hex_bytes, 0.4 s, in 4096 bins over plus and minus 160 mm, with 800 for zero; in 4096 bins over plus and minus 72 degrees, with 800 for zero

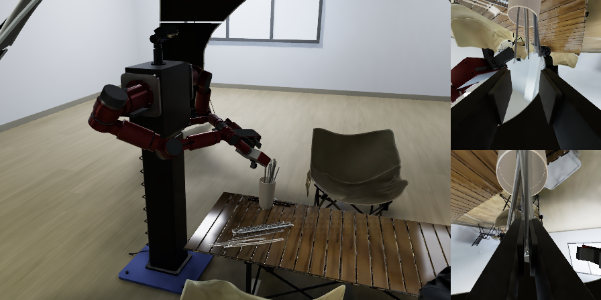R 188 728 1804, 57 63 53, -66 -3 75, 4. L 158 690 1957, 49 21 -85, 84 16 52, 31. Camera 976, 0 34 94, 100 0 0

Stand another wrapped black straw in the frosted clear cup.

86780477C80580B7FED048008008008008008009FC
